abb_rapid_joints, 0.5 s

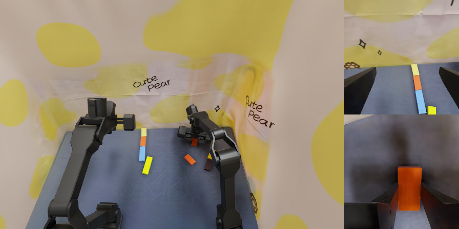R joints 16 123 89 -49 3 28, 413 -122 16, 13 -2 -99, -21 -98 0, 23. L joints 0 69 73 -45 0 -1, 344 231 288, 76 0 -65, 1 -100 0, 86. Camera -98 -28 877, 63 4 -78, 5 -100 -1
T_ROB_R: MoveAbsJ [16.2,123.1,88.8,-49.3,3.4,27.9], vmax, fine, tool0;
T_ROB_R: g_MoveTo 23.0;
T_ROB_L: MoveAbsJ [0.0,68.5,73.2,-45.3,-0.1,-0.5], vmax, fine, tool0;
T_ROB_L: g_MoveTo 85.6;

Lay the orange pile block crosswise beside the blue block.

T_ROB_R: MoveAbsJ [18.4,120.8,94.4,-57.7,3.1,23.2], vmax, fine, tool0;
T_ROB_R: g_MoveTo 12.4;
